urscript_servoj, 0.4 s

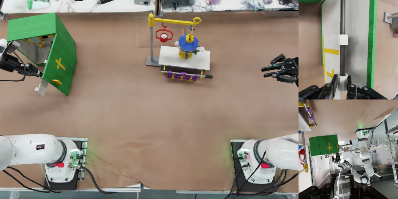R joints 13 -27 -43 -149 46 83 58, 306 -445 371, -10 97 -21, -99 -7 14, 24. L joints 4 -10 26 -139 -26 107 47, 373 604 234, -5 -59 -81, -8 -81 59, 18. Camera -38 26 1051, 32 2 -95, 0 -100 -2
servoj([0.2277, -0.4644, -0.7515, -2.6035, 0.8087, 1.4430, 1.0048]) # right
rq_move(183) # right
servoj([0.0747, -0.1768, 0.4528, -2.4236, -0.4624, 1.8612, 0.8230]) # left
rq_move(200) # left

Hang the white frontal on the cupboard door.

rq_move(184) # right
servoj([0.0555, -0.1055, 0.4436, -2.3520, -0.4999, 1.8541, 0.8169]) # left
rq_move(255) # left
